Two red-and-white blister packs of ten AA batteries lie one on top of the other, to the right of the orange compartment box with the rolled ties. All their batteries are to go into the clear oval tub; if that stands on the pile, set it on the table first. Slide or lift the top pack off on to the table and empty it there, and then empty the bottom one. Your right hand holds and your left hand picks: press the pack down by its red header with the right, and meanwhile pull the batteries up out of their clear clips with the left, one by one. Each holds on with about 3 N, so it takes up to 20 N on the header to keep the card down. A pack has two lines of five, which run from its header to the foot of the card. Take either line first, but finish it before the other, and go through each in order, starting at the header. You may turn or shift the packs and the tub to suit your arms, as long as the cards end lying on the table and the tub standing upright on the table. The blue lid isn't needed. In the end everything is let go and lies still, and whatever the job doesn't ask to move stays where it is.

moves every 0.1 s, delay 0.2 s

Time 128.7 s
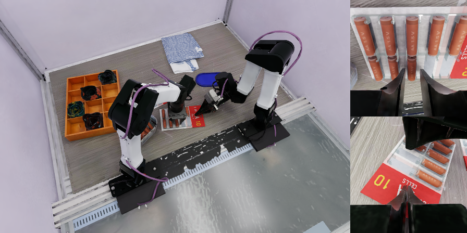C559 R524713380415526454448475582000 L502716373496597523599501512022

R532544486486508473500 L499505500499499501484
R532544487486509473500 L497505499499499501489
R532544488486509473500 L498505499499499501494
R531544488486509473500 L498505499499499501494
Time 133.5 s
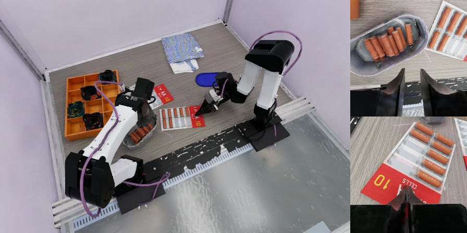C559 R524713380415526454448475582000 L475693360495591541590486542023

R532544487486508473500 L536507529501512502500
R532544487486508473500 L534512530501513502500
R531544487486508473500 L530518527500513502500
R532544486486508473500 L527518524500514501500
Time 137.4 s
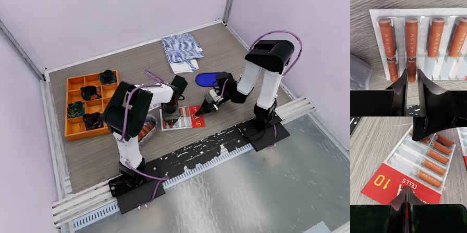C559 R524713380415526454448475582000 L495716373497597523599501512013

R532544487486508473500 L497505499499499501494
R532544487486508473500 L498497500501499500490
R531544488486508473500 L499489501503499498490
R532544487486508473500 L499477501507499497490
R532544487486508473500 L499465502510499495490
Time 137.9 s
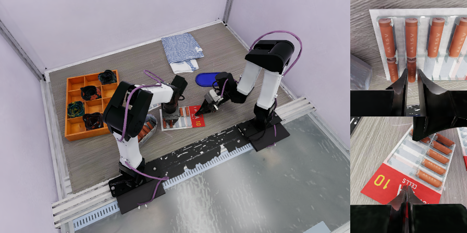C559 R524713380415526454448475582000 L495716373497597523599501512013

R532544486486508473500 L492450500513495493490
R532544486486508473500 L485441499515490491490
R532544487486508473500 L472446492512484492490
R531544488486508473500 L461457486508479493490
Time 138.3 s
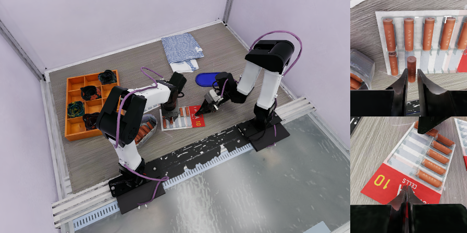C559 R524713380415526454448475582000 L496705376503593536599492512013

R531544488486508473500 L456476482501475497490
R532544486486508473500 L456489480496474499490
R532544486486508473500 L458499480493473500490
R532544486486508473500 L457504480491471501490
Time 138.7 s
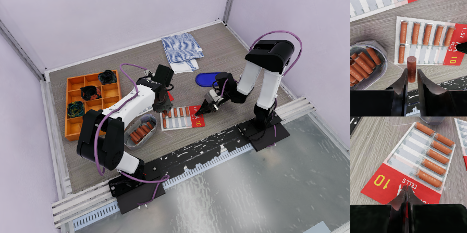C559 R524713380415526454448475582000 L487692375503589545594482530013

R531544487486508473500 L456504480492471501490
R531544488486509473500 L456503480493470501490
R531544488486509473500 L458510480492473501490
R532544488486509473500 L459517480490475502490
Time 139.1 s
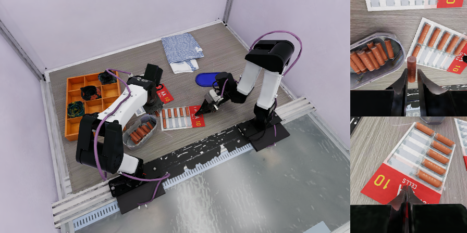C559 R524713380415526454448475582000 L476692373493592538583484553013

R531543488486509473500 L471531482485483504490
R531543488486509473500 L482541484481489505490
R531544488486508473500 L492539486482494505490
R531544488486509473500 L494528487487496504490
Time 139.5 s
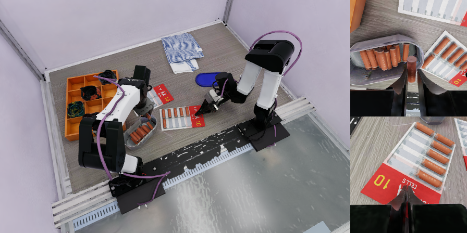C559 R524713380415526454448475582000 L468698371486595527573491568013

R531544488486509473500 L494511491495496503514
R532544487486508473500 L494502494499496502510
R531543488486509473500 L494501494499497502509
R531543488486509473500 L494501493499497502500
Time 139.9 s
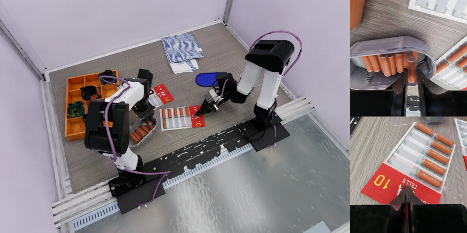C559 R524713380415526454448475582000 L468705369485597517572499569024

R532544487486508473500 L494501493499497502500
R531544488486509473500 L494501493499497502500
R531544488486509473500 L498485495506498501500
R531544487486508473500 L501467497514499500500
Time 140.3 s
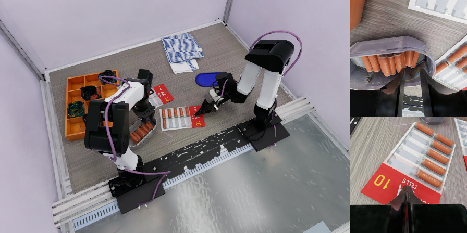C559 R524713380415526454448475582000 L468705369485597516572500570023

R531543488486508473500 L510464501514508502500
R531543488486509473500 L518470503510516504500
R532544487486508473500 L525487502502523508500
R532544487486508473500 L526494504499527510500
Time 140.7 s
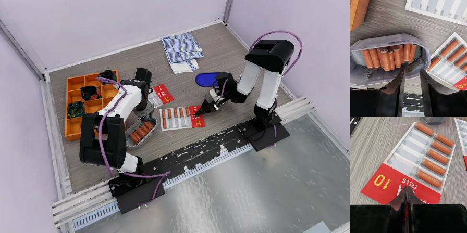C559 R524713380415526454448475582000 L470696369485594531574490567023

R531544488486509473500 L525492507500528511500
R532544487486508473500 L524489509502529510500
R532544487486508473500 L524489511502529510500
R531544488486508473500 L525491511502530510500
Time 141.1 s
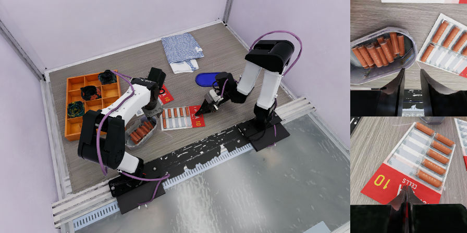C559 R524713380415526454448475582000 L478696369486593533589497546023

R532544486486508473500 L526502512502527510500
R532544486486508473500 L527511513503524508500
R532544487486508473500 L519511512503516506500
R531544487486508473500 L511515511504510503500
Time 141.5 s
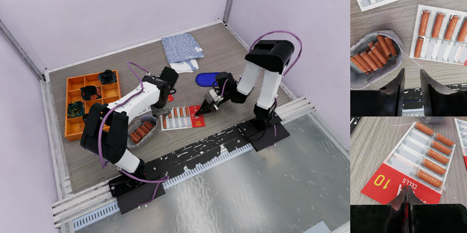C559 R524713380415526454448475582000 L486697370488593535597504522023

R531544487486508473500 L503517509504505502500
R532544487486508473500 L501520506503504502500
R532544487486509473500 L500520505502503502500
R532544487486509473500 L502514506502503501500
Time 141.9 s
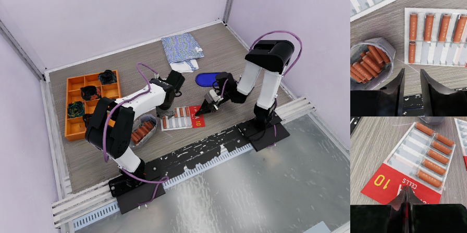C559 R524713380415526454448475582000 L488702372488592538599506516023

R531544487486508473500 L502511506501503501500
R531543489486509473500 L502510505500503501500
R531544489486509473500 L501511503499503502500
R532544487486508473500 L500512501498503502500
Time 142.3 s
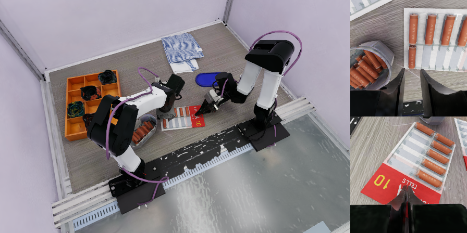C559 R524713380415526454448475582000 L488706372488592538599506515023

R531544487486508473500 L500512500497503502500
R531544487486508473500 L500511500497503502500
R532544487486508473500 L500508500498503502500
R532544487486508473500 L501505501499503501500
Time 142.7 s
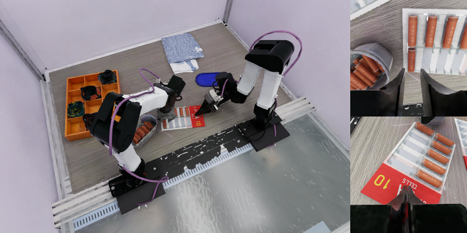C559 R524713380415526454448475582000 L488709372487593536599508515023

R532544487486508473500 L501503501
R532544487486508473500 L501502501
R532544487486508473500 L500502501
R532544487486508473500 L500502500
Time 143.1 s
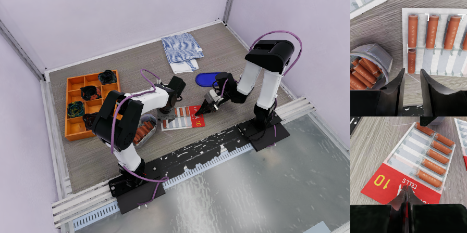C559 R524713380415526454448475582000 L488710372487593535599508515023

R532544487486508473500 L500502500
R532544486486508473500 L500502500
R532544487486508473500
R532544487486508473500
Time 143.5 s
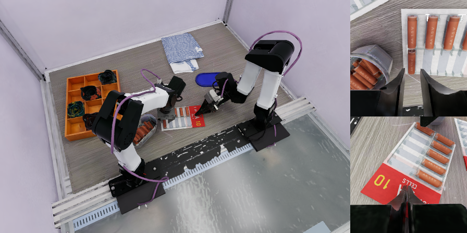C559 R524713380415526454448475582000 L488710373487593535599509513023

R531544487486508473500
R532544487486508473500
R532544487486508473500 L499507499498499501500
R532544487486508473500 L498513498496498502500
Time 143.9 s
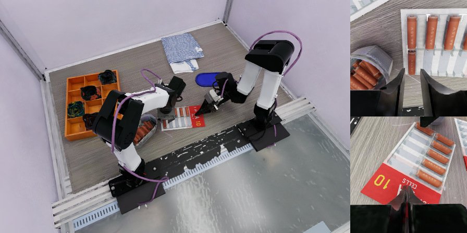C559 R524713380415526454448475582000 L488710373487593535599510512023

R532544487486508473500 L498517498495498502500
R532544487486508473500 L498517498495498502500
R532544487486508473500 L499512500497498501500
R532544486486508473500 L500509501
R532544487486508473500 L501505501499498499483
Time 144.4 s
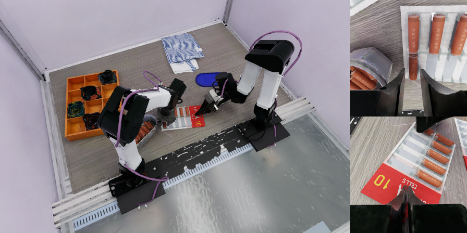C559 R524713380415526454448475582000 L487716372483594530598514512023

R532544487486508473500 L501505501499498499483
R531544487486508473500 L499505500499498500489
R532544487486508473500 L498505500499498501494
R532544487486508473500 L498505500499498501494
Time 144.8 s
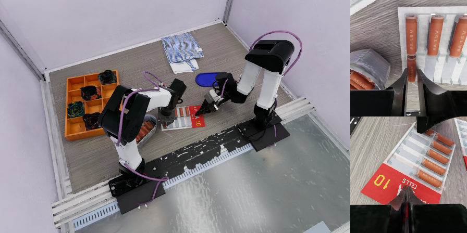C559 R524713380415526454448475582000 L488716372485594530599512512013

R532544487486508473500 L498505500499498501494
R532544487486508473500 L499497501501498499490
R532544487486508473500 L499489502503498498490
R532544487486508473500 L499478502507498496490
R532544487486508473500 L499466503510498494490
R532544486486508473500 L498446503516498491490
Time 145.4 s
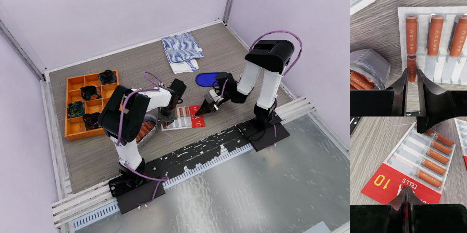C559 R524713380415526454448475582000 L488716372485594530599512512013

R532544487486508473500 L498431504519498489490
R532544487486508473500 L488440497515492490490
R531544487486508473500 L478455490508487491490
R532544487486508473500 L470478486500480493490
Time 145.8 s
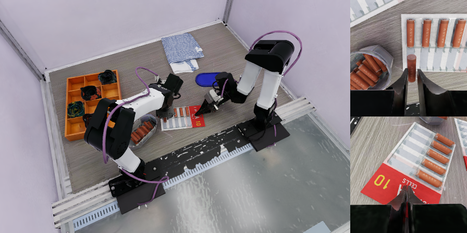C559 R524713380415526454448475582000 L488698374495588548599498514013

R532544487486508473500 L468492483494476493490
R532544487486508473500 L470498481493474492490
R532544487486508473500 L471500481492473491490
R532544487486508473500 L472499481493473491490
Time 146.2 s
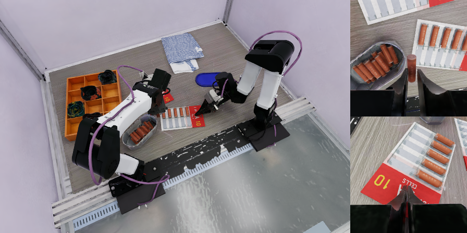C559 R524713380415526454448475582000 L478693372490588547594493533013

R532544487486508473500 L473498482494472491490
R532544487486508473500 L474502482494473491490
R532544487486508473500 L475505482493473491490
R532544486486508473500 L483520484488481494490
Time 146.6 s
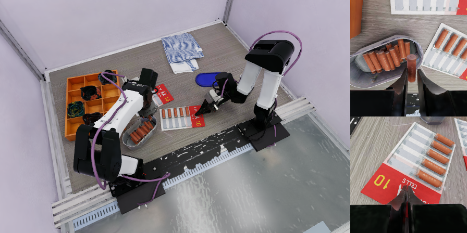C559 R524713380415526454448475582000 L469693369484591539581490557013

R532544487486508473500 L492532487483488497490
R532544487486508473500 L500536490482495498490
R531544487486508473500 L503529492485497499490
R532544486486508473500 L502516496492497499490
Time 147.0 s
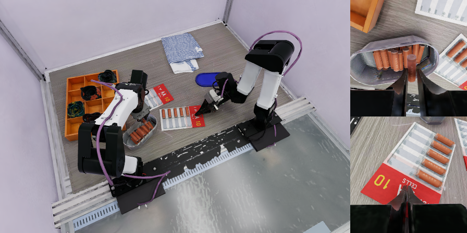C559 R524713380415526454448475582000 L464701365482596522572498569013

R532544487486508473500 L502504500498497499514
R532544487486508473500 L502500502500497498510
R531544487486508473500 L502498501501497498509
R532544487486508473500 L502498501501497498500
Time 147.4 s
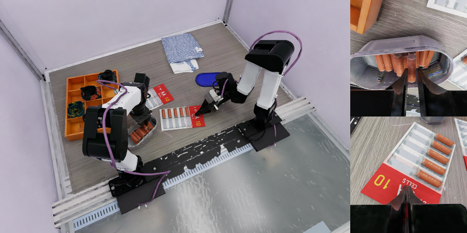C559 R524713380415526454448475582000 L464706364481597515572503569024

R532544487486508473500 L502498501501497499500
R532544487486508473500 L502498501501497499500
R532544487486508473500 L504482502508498498500
R532544487486508473500 L506465504515499497500
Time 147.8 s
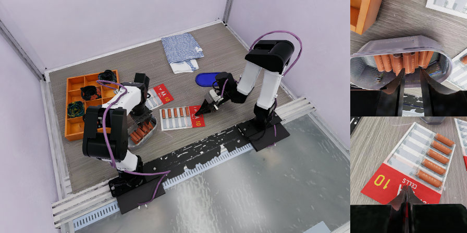C559 R524713380415526454448475582000 L464706364482597515571502570023

R532544487486508473500 L520455511519506496500
R532544487486508473500 L534453515518513495500
R532544487486508473500 L544467518512517496500
R532544487486508473500 L546477521509517497500
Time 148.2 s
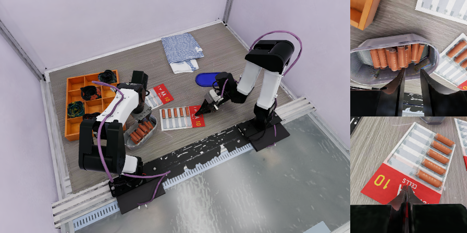C559 R524713380415526454448475582000 L468696367486594532573488567023

R532544487486508473500 L542494521505516498500
R532544486486508473500 L541506523503515499500
R532544487486508473500 L542511527502516499500
R532544487486508473500 L544511529502516499500
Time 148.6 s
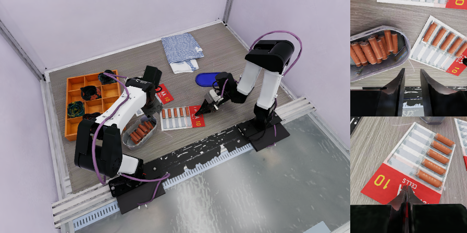C559 R524713380415526454448475582000 L480694371494593537583484554023

R531544487486508473500 L546507532503518498500
R532544487486508473500 L547504533504518498500
R532544486486508473500 L547504532504519498500
R532544487486508473500 L547505530503519498500
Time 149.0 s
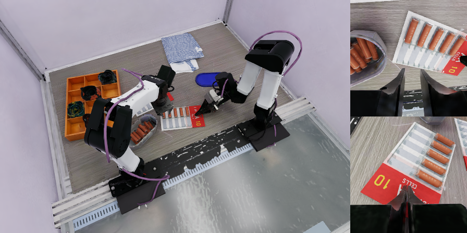C559 R524713380415526454448475582000 L491700377498594534589486543023

R532544487486508473500 L547506529503519498500
R531544487486508473500 L546506528502518498500
R532544487486508473500 L542505525502517499500
R532544487486508473500 L537502521502516499500
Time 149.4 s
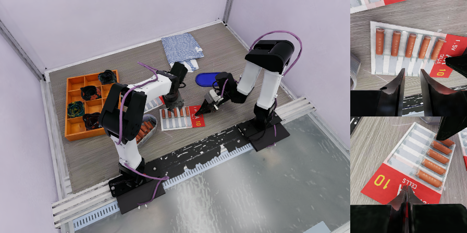C559 R524713380415526454448475582000 L503705384504595532594486530023

R532544487486508473500 L531500517503514499500
R532544487486508473500 L526499514503512499500
R532544487486508473500 L521498512503510499500
R532544487486508473500 L515500508502508499500
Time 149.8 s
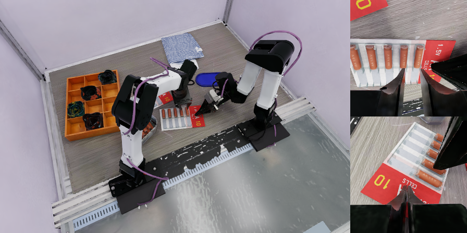C559 R524713380415526454448475582000 L511707389508595531597486520023

R532544487486508473500 L511501506501506500500
R532544487486508473500 L508503504500505500500
R532544487486508473500 L508504504500504500500
R532544487486508473500 L507505503500504500500
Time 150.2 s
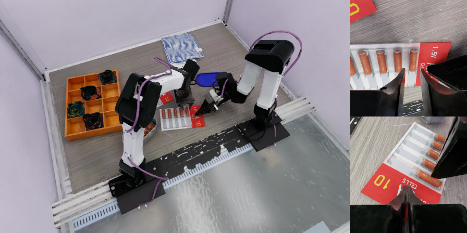C559 R524713380415526454448475582000 L513709390508595530598486517023

R532544487486508473500 L507504503500504501500
R532544487486508473500 L507501504501504500500
R532544487486508473500 L507499504502504500500
R532544487486508473500 L507497505502504499500
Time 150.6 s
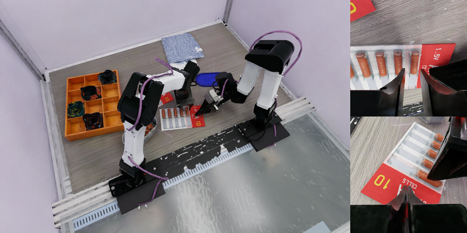C559 R524713380415526454448475582000 L513712389507596527598488517023

R532544487486508473500 L508496505502504499500
R532544487486508473500 L508496505502504499500
R532544487486508473500 L508495505503504499500
R532544487486508473500 L507496504502504499500
R532544487486508473500 L505497503502503500500
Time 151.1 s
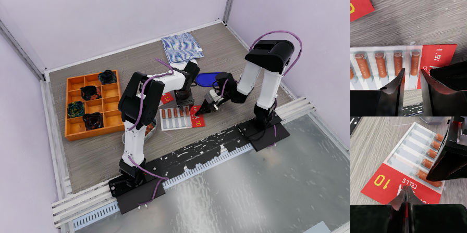C559 R524713380415526454448475582000 L513712390507596527598488516023

R532544487486508473500 L503498502
R532544487486508473500 L501499501
R532544487486508473500
R532544486486508473500
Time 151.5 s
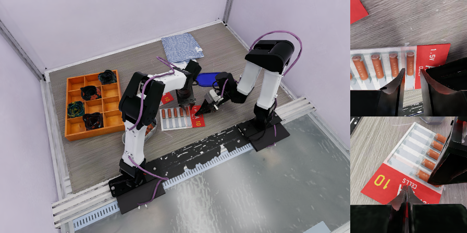C559 R524713380415526454448475582000 L515711390509595529598487513023

R532544487486508473500
R532544487486508473500 L500508497498500501500
R531544487486508473500 L500515495496501503500
R532544487486508473500 L499520494495501503500
R532544487486508473500 L499521494495501504500
R532544487486508473500 L498515496497500502500
R532544487486508473500 L499510499
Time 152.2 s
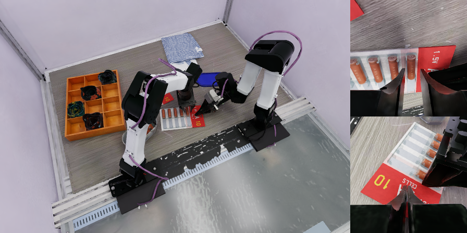C559 R524713380415526454448475582000 L515716389506597524599491512023

R532544487486508473500 L499509498499500501483
R532544487486508473500 L499509498499500501483
R532544487486508473500 L499509498498500501489
R532544487486508473500 L497509497498499502494
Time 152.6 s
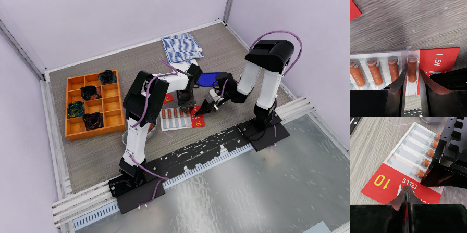C559 R524713380415526454448475582000 L515716389507597525599490512013

R532544487486508473500 L498509497498499502494
R532544487486508473500 L498509497498499501494
R532544487486508473500 L500499501500499500490
R532544487486508473500 L503490504502499499490
R532544487486508473500 L504478505504499498490
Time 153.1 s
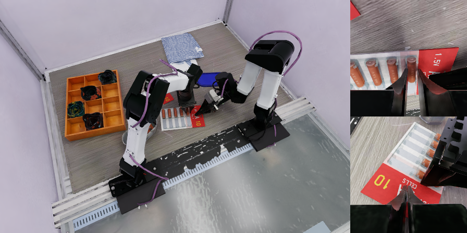C559 R524713380415526454448475582000 L515716389506597524599490512013

R532544487486508473500 L505466506506499496490
R532544487486508473500 L491455499509495495490
R532544487486508473500 L477444492511490494490
R532544487486508473500 L461436484513484494490
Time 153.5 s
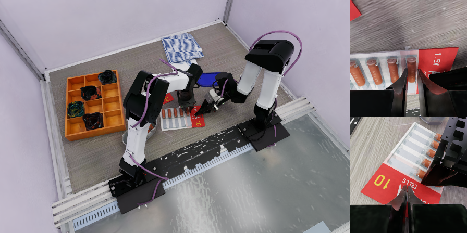C559 R524713380415526454448475582000 L515715389506597525599491512013

R532544487486508473500 L450438480512479494490
R532544487486508473500 L445455479509477497490
R532544487486508473500 L445472476504478499490
R532544487486508473500 L448487473500479501490
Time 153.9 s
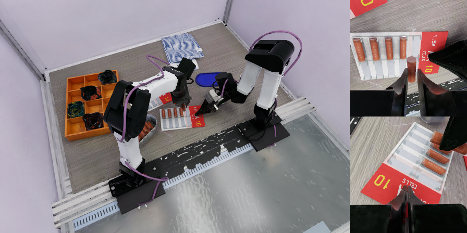C559 R524713380415526454448475582000 L506696385510591540596480522013

R532544487486508473500 L449495471497480502490
R532544487486508473500 L448497471497479503490
R532544487486508473500 L447498470497479503490
R532544487486508473500 L447499469497479503490
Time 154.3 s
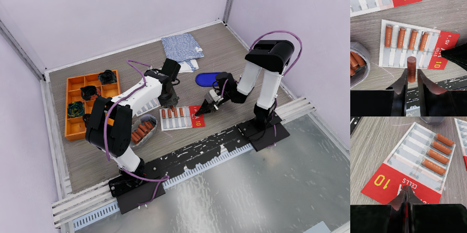C559 R524713380415526454448475582000 L493692379504591542591479537013

R532544487486508473500 L448500469497479503490
R532544487486508473500 L449501468496480503490
R532544487486508473500 L449502467496480503490
R532544487486508473500 L450503466495480503490
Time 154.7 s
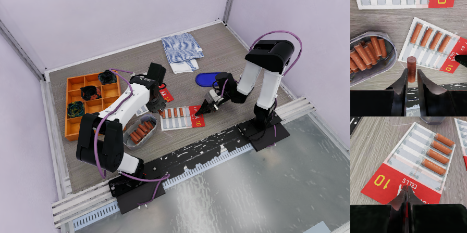C559 R524713380415526454448475582000 L479691373496591541583481552013

R532544487486508473500 L453513467492482504490
R532544487486508473500 L457523468489485504490
R532544487486508473500 L471537474483490504490
R532544487486508473500 L484546479479494504490
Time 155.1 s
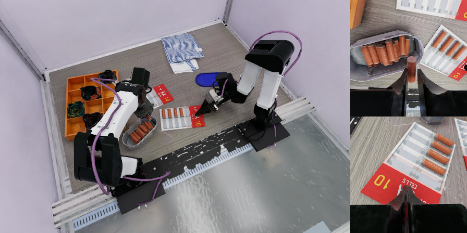C559 R524713380415526454448475582000 L466693367488592537573483566013

R532544487486508473500 L494538486481498503490
R532544487486508473500 L496528489486499503490
R532544487486508473500 L496511493495499502514
R532544486486508473500 L496502495499499502510
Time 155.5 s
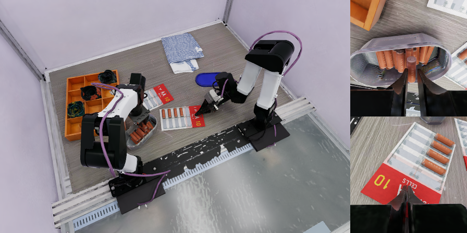C559 R524713380415526454448475582000 L463705363484597516570500571014

R532544487486508473500 L496501495499499502508
R532544487486508473500 L496501494
R531544487486508473500 L495501493
R532544487486508473500 L495501493
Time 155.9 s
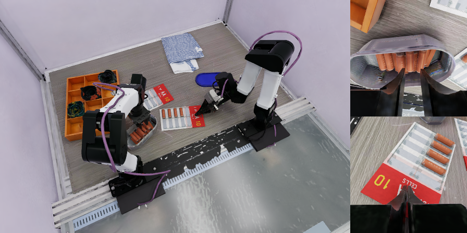C559 R524713380415526454448475582000 L463705363484597516570499571022

R532544487486508473500 L497487494506499501500
R532544487486508473500 L499472496513499500500
R532544487486508473500 L512462504516504499500
R532544487486508473500 L524458512516509499500
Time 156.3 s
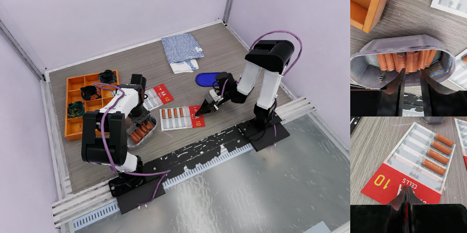C559 R524713380415526454448475582000 L463703363484597520570497571022

R532544487486508473500 L534468516511514499500
R532544487486508473500 L537474520509514499500
R532544487486508473500 L536486522506513500500
R532544487486508473500 L538497524503513501500
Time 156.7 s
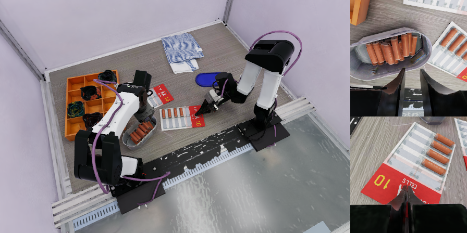C559 R524713380415526454448475582000 L471692367489592537579486559022

R532544487486508473500 L539507528501513501500
R532544487486508473500 L539511530501514501500
R532544487486508473500 L538510533502514501500
R532544487486508473500 L540509534502515500500
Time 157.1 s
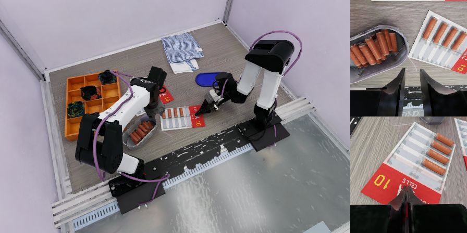C559 R524713380415526454448475582000 L482696371492593535587490547022

R532544487486508473500 L541507534502516500500
R532544487486508473500 L542508533502516500500
R532544487486508473500 L542509531501517499500
R532544487486508473500 L541509529500516499500
